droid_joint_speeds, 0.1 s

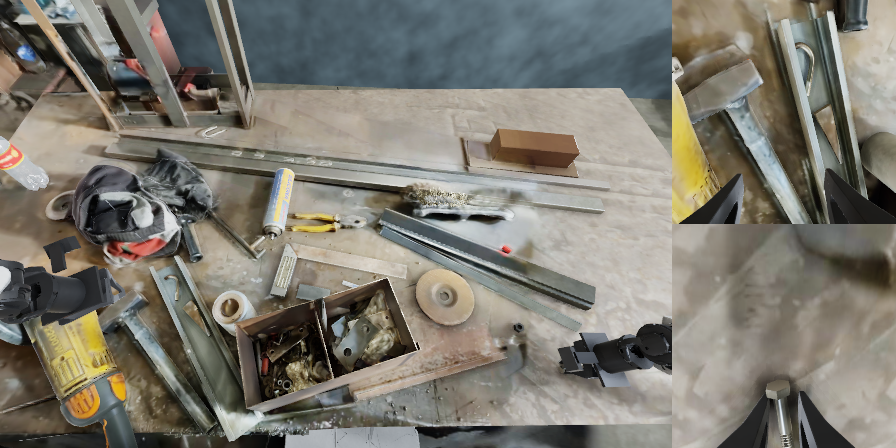R joints -6 -83 59 101 -4 -2 38, 278 -455 14, -4 27 -96, 100 6 -2, 18. L joints -50 67 27 -115 119 44 -43, 375 503 186, 27 -6 -96, 35 -92 16, 50. Torso joints -46. Base. Head 0 58. Camera 160 61 807, 53 0 -85, 0 -100 0

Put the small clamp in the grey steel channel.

[0.00, 0.00, 0.00, 0.00, 0.00, 0.00, -0.03, 0.81, 0.00, 0.00, 0.00, 0.00, 0.00, 0.00, 0.00, 0.44, 0.000, 0.000, 0.000, 0.00, 0.00, 0.00]
